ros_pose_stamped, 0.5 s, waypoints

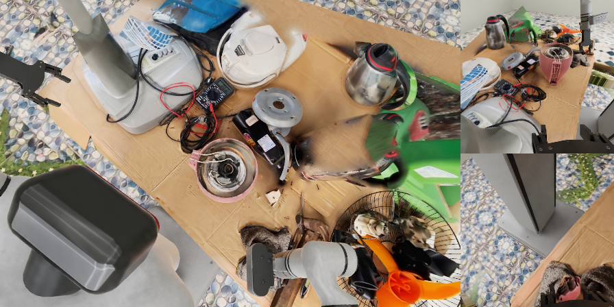R 128 -265 85, -30 19 -94, 80 58 -14, 43. L 199 361 285, 24 -66 -71, -94 -34 0, 59. Camera 158 -155 960, 20 14 -97, 57 -83 0
right_pose: {position: {x: 0.1285, y: -0.2651, z: 0.0852}, orientation: {x: -0.459, y: -0.870, z: -0.014, w: 0.177}}
right_gripper: {position: 0.0433}
left_pose: {position: {x: 0.1990, y: 0.3613, z: 0.2847}, orientation: {x: 0.757, y: -0.530, z: 0.312, w: 0.220}}
left_gripper: {position: 0.0589}

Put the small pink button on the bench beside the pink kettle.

right_pose: {position: {x: 0.1171, y: -0.0743, z: 0.0849}, orientation: {x: -0.622, y: -0.757, z: -0.035, w: 0.195}}
right_gripper: {position: 0.0000}
left_pose: {position: {x: 0.1990, y: 0.3612, z: 0.2847}, orientation: {x: 0.757, y: -0.530, z: 0.312, w: 0.220}}
left_gripper: {position: 0.0593}
